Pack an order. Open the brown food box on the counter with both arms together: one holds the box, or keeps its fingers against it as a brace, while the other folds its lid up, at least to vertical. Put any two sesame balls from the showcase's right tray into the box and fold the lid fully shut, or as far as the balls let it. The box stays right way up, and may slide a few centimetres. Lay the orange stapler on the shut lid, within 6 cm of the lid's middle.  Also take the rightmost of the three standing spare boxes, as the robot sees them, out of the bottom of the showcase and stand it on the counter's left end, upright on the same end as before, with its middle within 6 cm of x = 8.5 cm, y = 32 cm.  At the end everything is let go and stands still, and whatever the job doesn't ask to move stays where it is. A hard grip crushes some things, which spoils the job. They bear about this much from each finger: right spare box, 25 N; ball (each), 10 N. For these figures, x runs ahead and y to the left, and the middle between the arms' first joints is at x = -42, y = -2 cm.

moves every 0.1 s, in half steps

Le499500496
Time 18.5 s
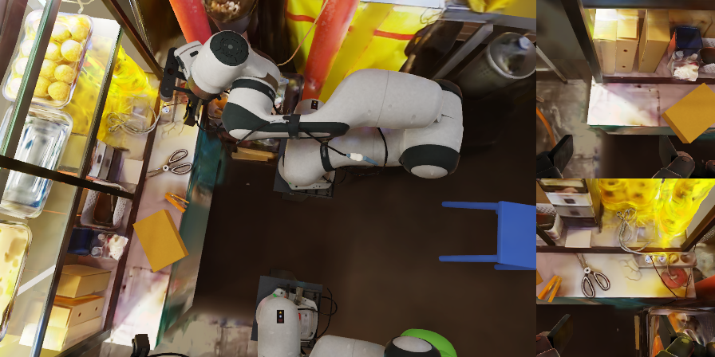C580 R442709341455589509515498599089e587659303 L413704174451587507515501599089e565659170

L498496498502498502500e501502484
L495492497507496503500e501504465
L491488496511494504500e499508443
L487488497515494505500e497510427
L483490495517492505500e493512416
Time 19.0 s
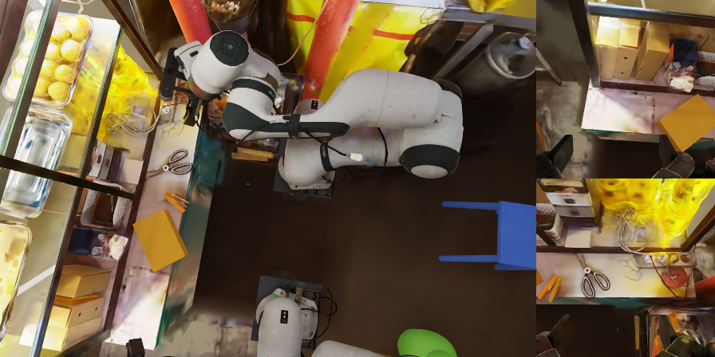C580 R442709341455589509515498599089e587659303 L411702173448585512510492599089e564660160

L481494496521490504500e486518403
L475500497525488503500e478522392
L470508502527490503500e466526384
L465520507528490498500e453528381
L462532514531488494500e441532381
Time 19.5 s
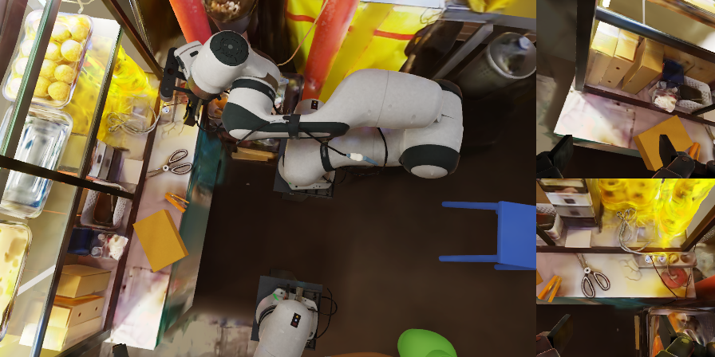C580 R442709341455589509515498599089e587659303 L404705173446580527499468595089e556666134

L458546523533488491500e427536382
L456560536532490489500e415542387
L459572547532490485500e405546395
L463584559529492482500e395546405
L469594570528492478500e389548419
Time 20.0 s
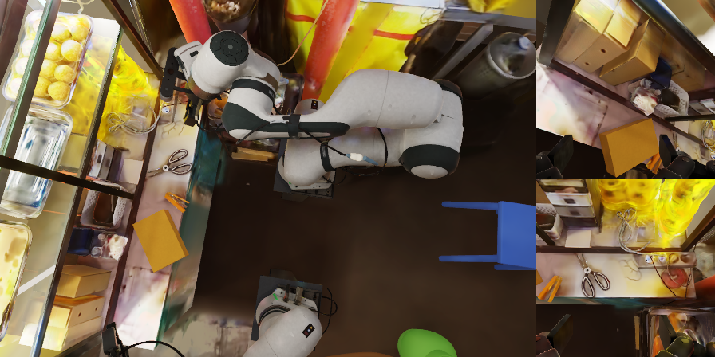C580 R442709341455589509515498599089e587659303 L395721183453577543486446583089e537675110

L480604582526494476500e384550430
L492608589523496475500e384552444
L505610595519496474500e387552456
L517612594517496474500e390550470
L530608594513496475500e396546481
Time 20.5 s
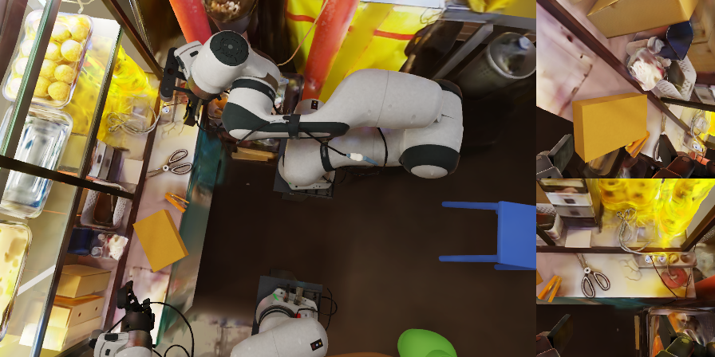C580 R442709341455589509515498599089e587659303 L398752209472577557465436569089e506688097

L540602588511498475500e406542489
L547594578507500476500e416538497
L549584568506500478500e425534501
L546570556505500483500e438530505
L540554545503500487500e454524505
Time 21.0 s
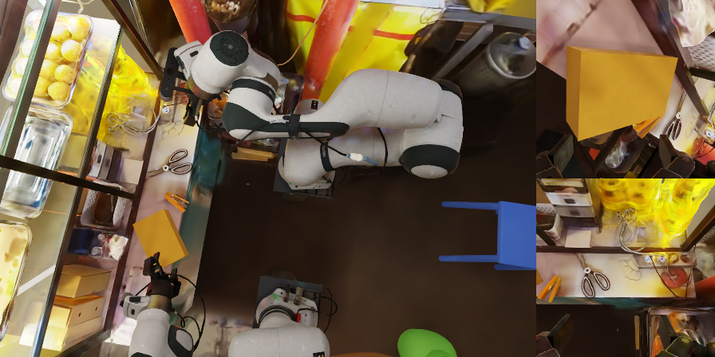C580 R442709341455589509515498599089e587659303 L411774228488578562453441565089e487696096

L531540530502500489500e466518505
L516522517e480510502
L503508505e494504501
hold
hold
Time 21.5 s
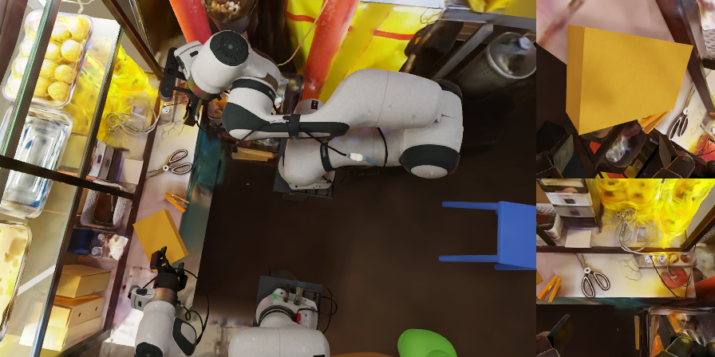C580 R442709341455589509515498599089e587659303 L414778231491578562451442565089e482698097

hold
hold
R475534466503476495460
R449568433506452491460
R429588413503442487460
R431580422504444489460
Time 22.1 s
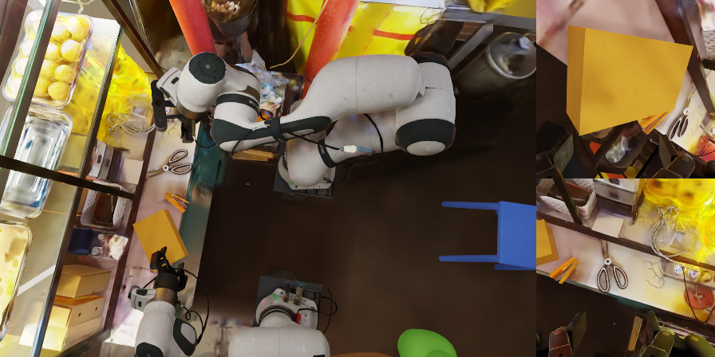C580 R432723328461592498481494598062e576649315 L414778231491578562451442565089e482698097

R438572429504444489460
R437574423504444489460
R435576422504444489460
R433576424506444489460
R435576423506444489469
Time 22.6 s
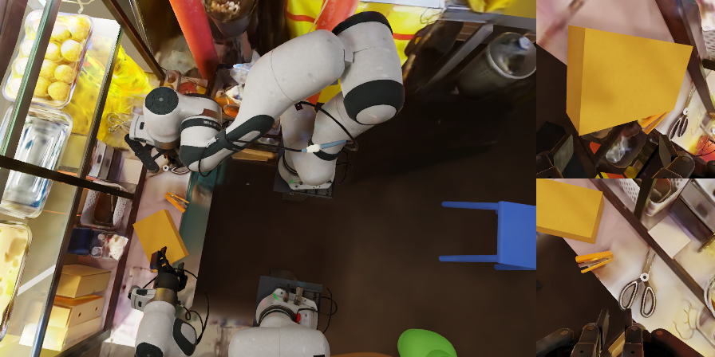C580 R417744307476596487433493574017e542634324 L414778231491578562451442565089e482698097

R435576423504444489478
R433576424502444489488
R434578426502444489500
R437574433491450496500
R461544461487474498500
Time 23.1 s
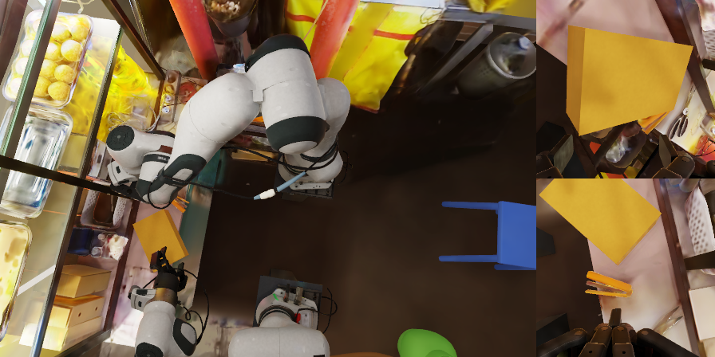C580 R402764288491597479406499535000e507633311 L414778231491578562451442565089e482698097

R465544468482474502500
R468548464472468504500
R466550462474478503500
R457558472469478506500
R463550457455470509500
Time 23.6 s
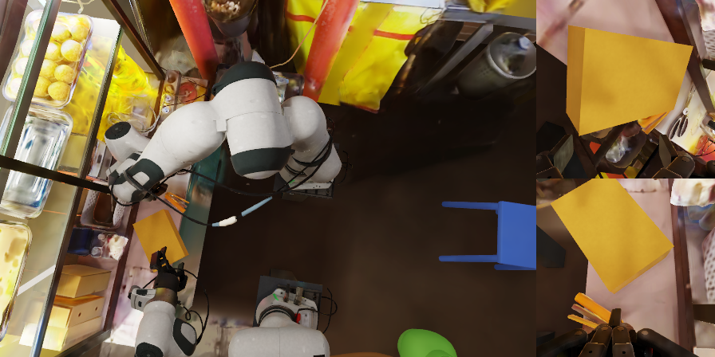C580 R396774281495592460401501515000e492639302 L414778231491578562451442565089e482698097

R452572453443468510500
R461558481468482504500
R483512487492496502500
R497476486
R505490495
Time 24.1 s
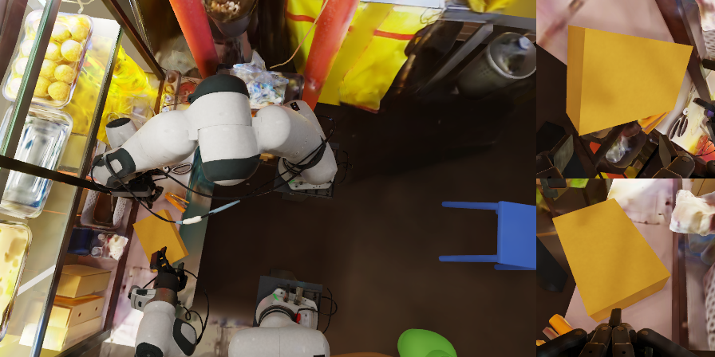C580 R389782274499579439400499501000e478648300 L414778231491578562451442565089e482698097

R504512509
R499504504
R497494495
hold
R502502502
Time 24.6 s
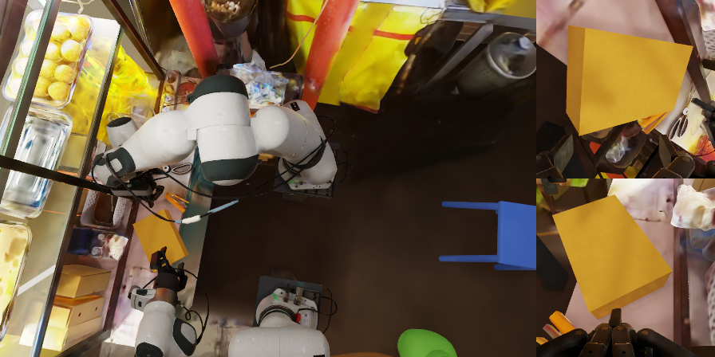C580 R390783275499579439400499501000e476649300 L414778231491578562451442565089e482698097

hold
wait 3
R504534499 L498518502
R505566497 L495538507
R507590494 L492548512
R501584494 L491546514
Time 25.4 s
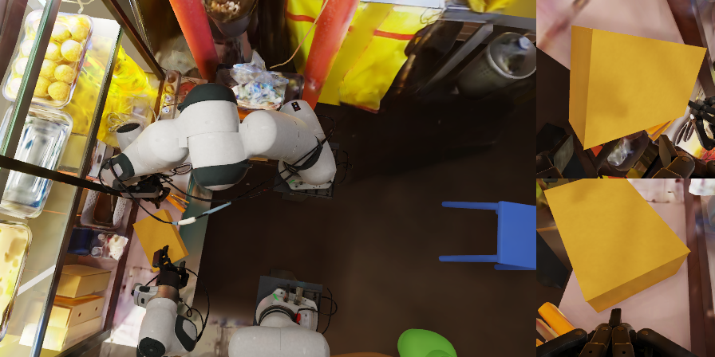C580 R392797274500579439400500501000e471654299 L413786232491578562451442565089e478701098

R500540488 L490524518
R503510485 L486506523
R503492487 L490492518
R505496495 L491490508
L498482500
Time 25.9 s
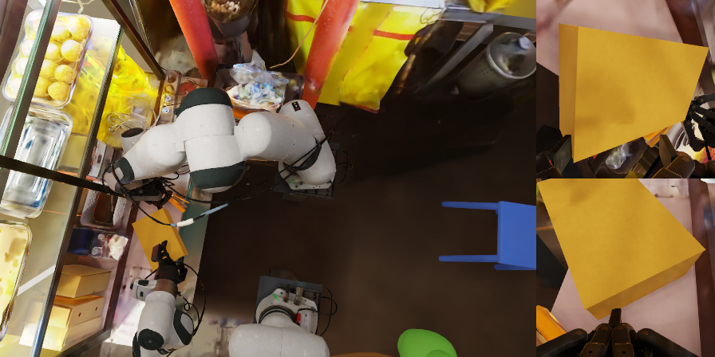C580 R392800272499579439400500501000e469656298 L411787236491578562451442565089e473703100

L500476498498500502500
L502464498497500507500
L500454498496500509500
L495444495493498516500
L491440494490498520500
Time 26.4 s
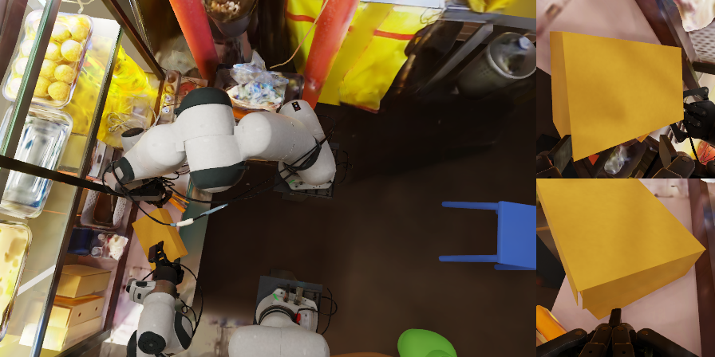C580 R392800272499579439400499501000e469656298 L410777235484579560456440567089e476697099

L485442489490498520500
L483446487491500516500
R502500498 L515474485486506519500
L551498490479510525500
L548506494485506515500
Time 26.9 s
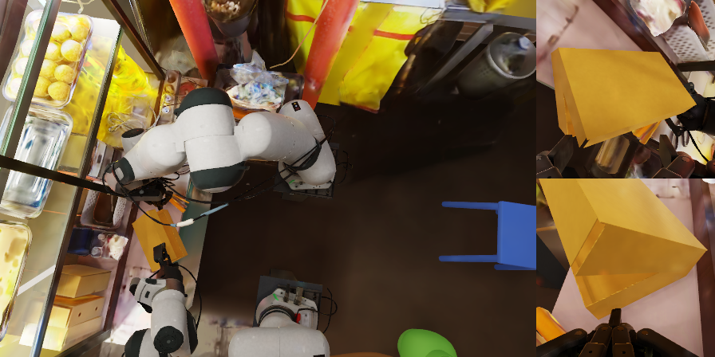C580 R393800272499579439400500501000e469656298 L414769233471581550470442576089e482687100

L511498496
L489498496
L501502504
L507502505
hold
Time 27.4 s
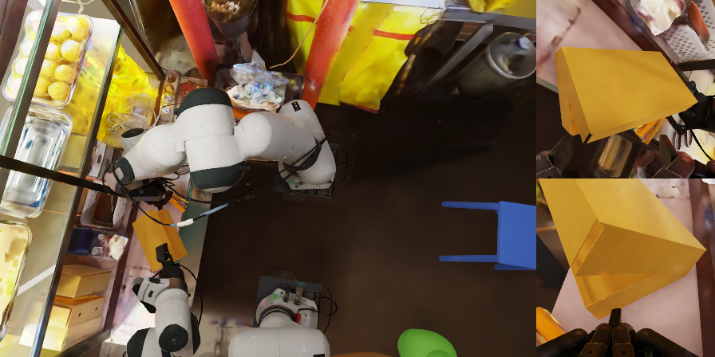C580 R392800272499579439400499501000e469656298 L414769232470582550471443577089e481685101

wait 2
R498500500 L526534525487506515500
R496500503 L551570551473514530500
R496500501 L524550575480508522500
L468506574493500507500
R500500498 L430464529493500506500e457474537
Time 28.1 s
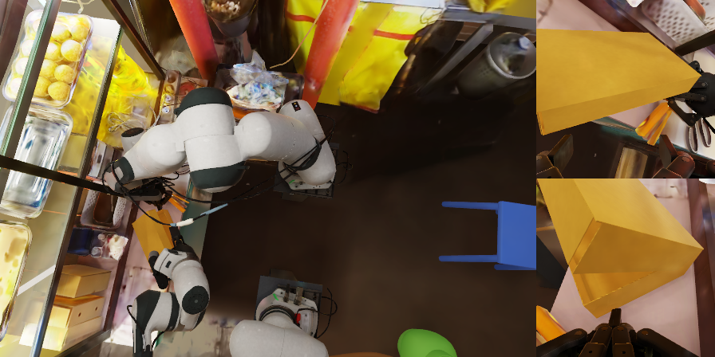C580 R392800272499579439400499501000e469656298 L415776245461583541484450585089e463684109

R501502496 L454452493488502511500e506450521
R501502496 L452438467479500515500
L439434461475500517500
R502502498 L424446460476500511500
L420458459479500508500
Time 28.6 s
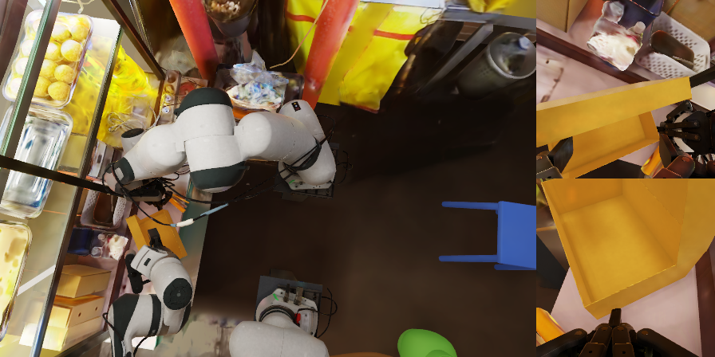C580 R392800272499579439400499501000e469656298 L401763239452583527489464592089e467672114

L410478451483500506500
R500500498 L409488453487498505500
R502500498 L441500469492500502500
R501500496 L473504489
L498502502
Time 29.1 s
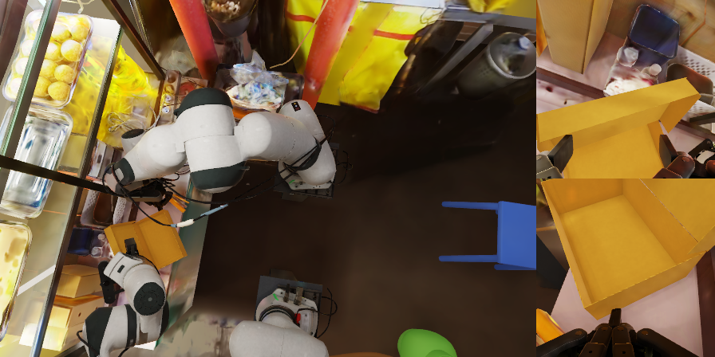C580 R392800271499579439400499501000e470655298 L384760229449584519490473596089e467670115

hold
R493470528502506500540 L512490479
R487440556504512497540 L528482457
R515414585515538493540 L536468435498508500460
R551414592526560487540 L533460430496516499460
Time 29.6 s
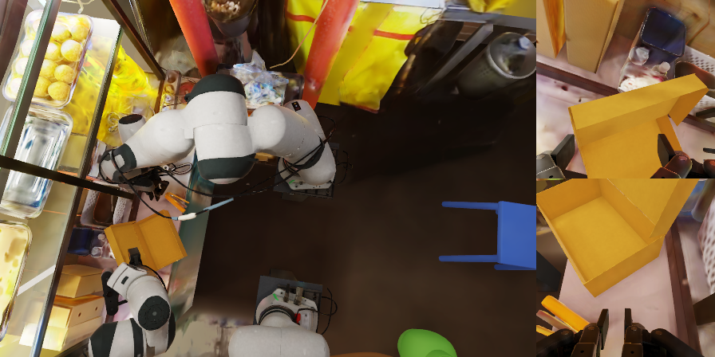C580 R390790282493581442401502515021e475650301 L388757223449584519492474596086e476669111

R577424588536568485540 L517454433491528496460
R567426576532562485538 L509452435485538495460
R536452554519538492530 L503470463491524496460
R532454559515534493521 L505470462491524496460
R518468545509528496513 L505486485491518498460
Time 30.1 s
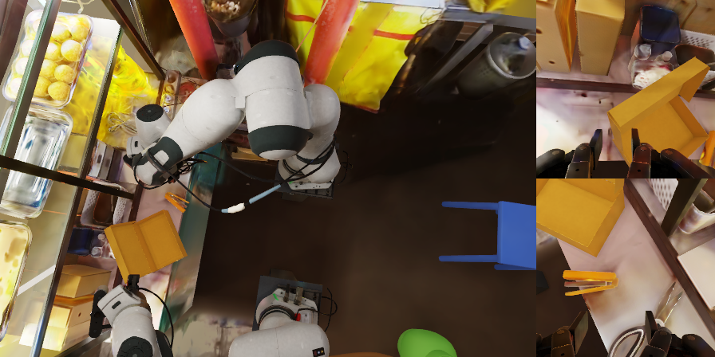C580 R404773302479593471422502563066e504634311 L390747208458588523517483597029e494674103

R528450556512532498500 L502466459491522496466
R527458543508530498500 L502480471491518498476
R520432576507536505500 L505468456491524496487
R515408595502544512500 L503462446487534497500
R512388616498544521500 L504468458493522495500
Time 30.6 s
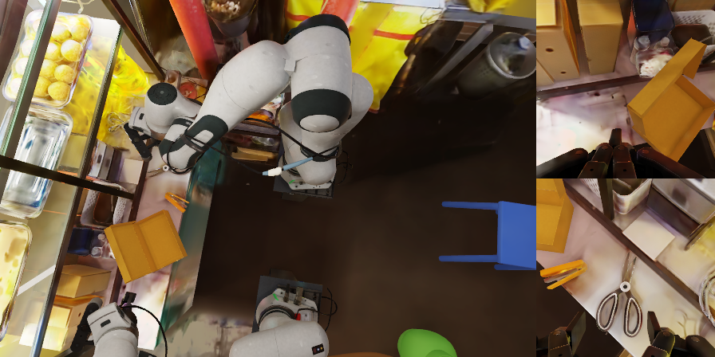C580 R407755322466593484449496586068e526632321 L390739198465591524538490592000e500679100

R510392606495540524500 L500486482498506498500
R498400600493538524500 L506506511
R495400605495538524500 L499502506
R499396604495538524500 L495498495
R499396604495538524500 L497500496
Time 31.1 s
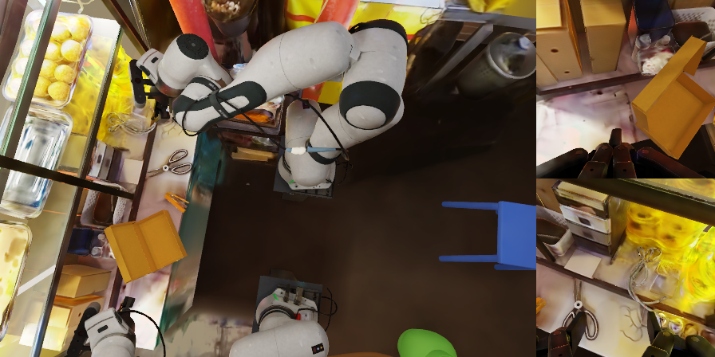C580 R407727350441581496485494599068e549635322 L390739197466591524539491591000e501680100

R495398605495538526500
R489398606493538526500
R472408602496534529500
R455416601498528531500
R427440591503522534500
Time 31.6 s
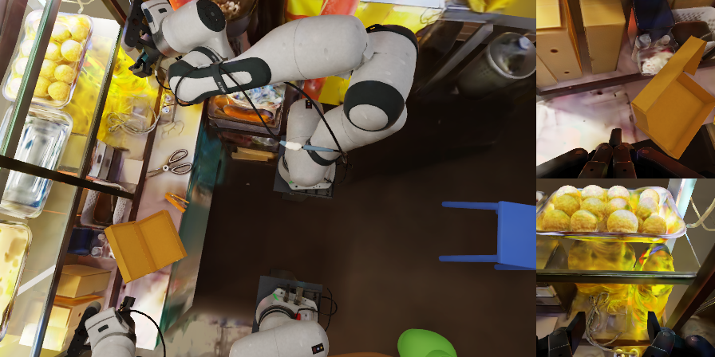C580 R400702377423562515517498599068e551636323 L390739197466591524540491591000e501680100

R411454582505514536500
R438478545504506522500
R441486539501504516500
R461488528502502510500
R428488539505504515500
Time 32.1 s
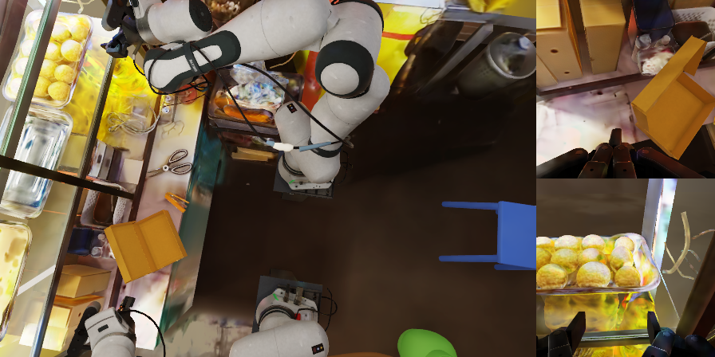C580 R384696389414547521524499597068e537636339 L390739197466591524539491591000e501680100

R411500535502504510500
R387504536501502506500e392514551
R425506524
R472498512
R503504505
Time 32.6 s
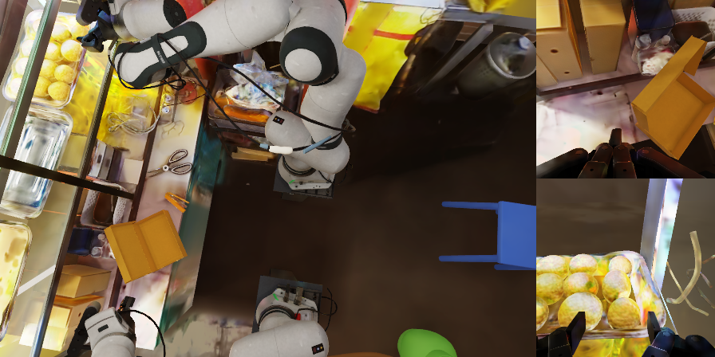C580 R369696394413544523525499597068e522638346 L390739197466591524539491591000e501680100

R505506503
hold
hold
hold
hold
hold
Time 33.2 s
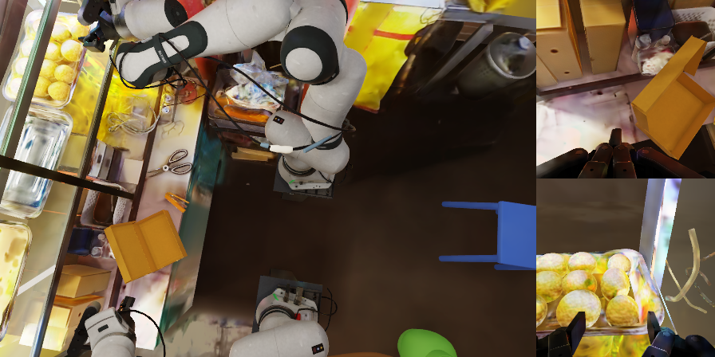C580 R369696394413544523525499597068e523638346 L390739197466591524539491591000e501680100

hold
hold
R494500509500496500482
R488500521500494500482
R478508521500496500486
R474516513500500498495
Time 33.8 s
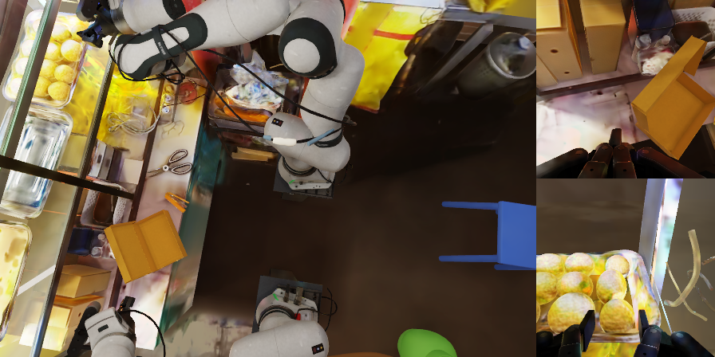C580 R366698396413544520522499598050e521640349 L390739197466591524539491591000e501680100

R469526508500502492500
R469528508498502488500
R471526508496502482500
R477524509496500478500
R487520507496500478500
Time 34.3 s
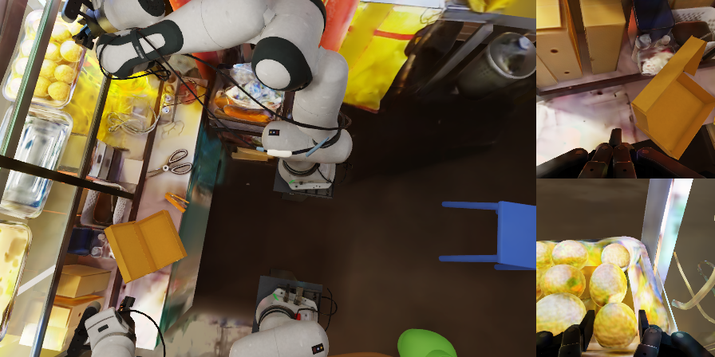C580 R360704398419556519522499598050e510638343 L390739197466591524539491591000e501680100

R491516506494502483500
R497510505498502490500
R500504502
R504500501500500500494
R504500501500502500494
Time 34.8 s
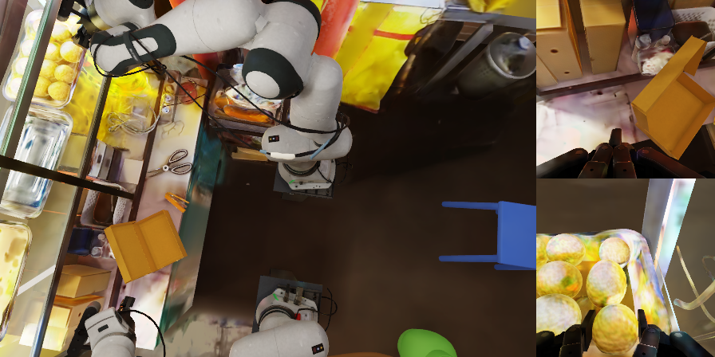C580 R358706398423561518522499598048e507637339 L390739197466591524539491591000e501680100

R504498501501502504500
R502496500502500508500
R502486500504500520500
R500478502506500529500
R502468502509500535500
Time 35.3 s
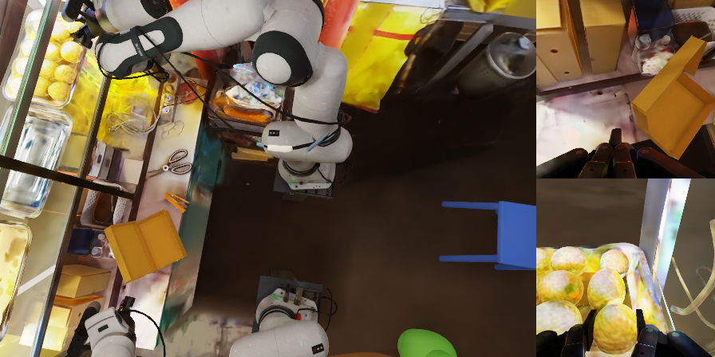C580 R359702398415548520523499597044e511640348 L390739197466591524539491591000e501680100

R504466499509500533500
R514456499506500529500
R522452498505500525500
R545464491502500512500
R563482487
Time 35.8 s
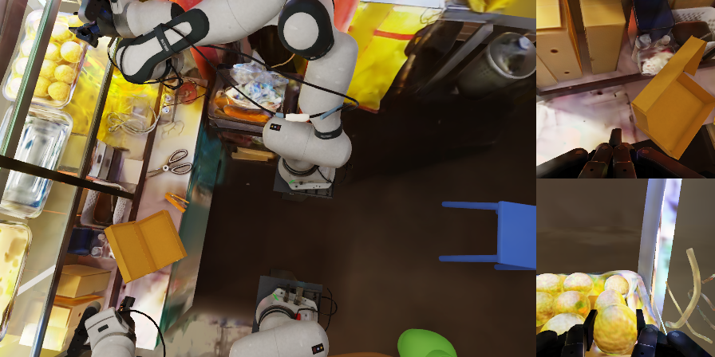C580 R365694397407530522523499597044e522648362 L390739197466591524539491591000e501680100

R574492481500500492500
R573492477498500488500e566458435
R573496467494500481500
R574496460496502478500
R550496473497502484500
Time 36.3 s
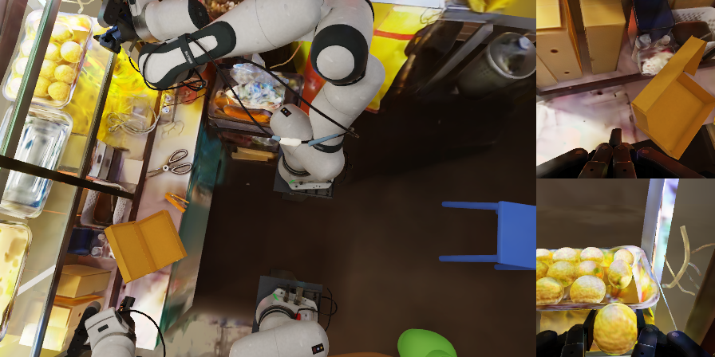C580 R381694390412542520522499598044e537638346 L390739197466591524539491591000e501680100

R519494492
R499496504
R498498502
R498494500
hold
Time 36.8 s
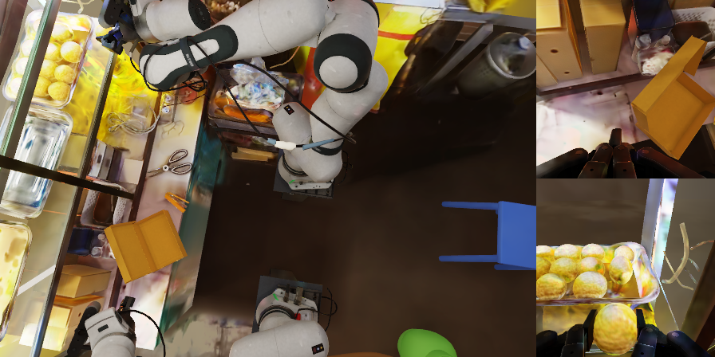C580 R383693389413544521523499597044e538637341 L390739197466591524539491591000e501680100

hold
hold
hold
R533510471498494490500
R539516461497492486500
R564520442498490480500
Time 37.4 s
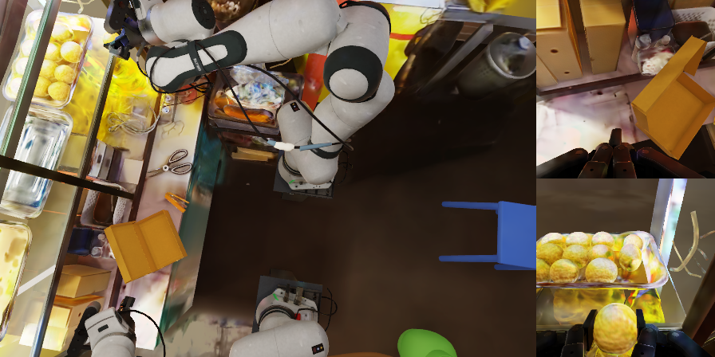C580 R389695384415550517518499598044e544636334 L390739197466591524539491591000e501680100

R541514463497494486500
R558524437498490478500
R567530419497486474500
R570546382498482470500
R554546375501480475500
